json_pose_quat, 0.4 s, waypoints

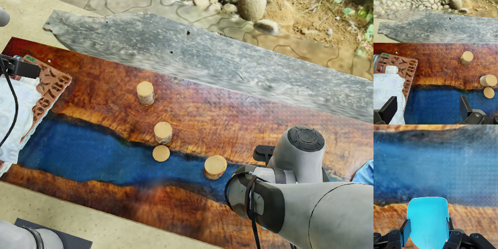R 293 -263 55, -16 -4 -99, 20 -98 1, 55. L 348 351 385, 46 -3 -89, -1 -100 3, 90. Camera 59 -101 978, 40 12 -91, 28 -96 0
{"right": {"position": [0.293, -0.263, 0.055], "rotation": [0.015, 0.992, 0.099, -0.081], "gripper": 0.055}, "left": {"position": [0.348, 0.351, 0.385], "rotation": [0.013, 0.972, 0.000, 0.234], "gripper": 0.090}}

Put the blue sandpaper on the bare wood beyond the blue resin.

{"right": {"position": [0.398, -0.249, 0.117], "rotation": [0.006, 0.994, 0.104, -0.039], "gripper": 0.035}}
